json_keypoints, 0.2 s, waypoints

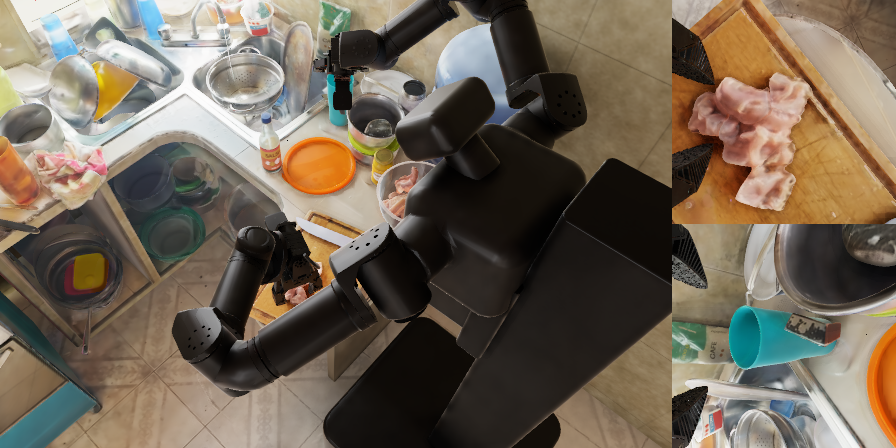R 612 -337 217, 47 -50 -73, 73 68 0, 90. L 264 199 32, 2 -1 -100, -40 -92 0, 59. Camera -212 580 1222, 39 -42 -82, -74 -68 0
{"right": {"points": [555.2, -276.8, 304.4, 571.3, -374.3, 216.8, 651.8, -298.9, 217.1]}, "left": {"points": [261.3, 200.1, 151.8, 248.2, 162.9, 31.8, 279.7, 235.2, 31.8]}}

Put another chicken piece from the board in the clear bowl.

{"right": {"points": [555.1, -277.0, 304.5, 571.3, -374.4, 216.8, 651.7, -298.9, 217.2]}, "left": {"points": [261.3, 200.3, 151.8, 249.1, 165.2, 31.8, 278.7, 233.2, 31.8]}}
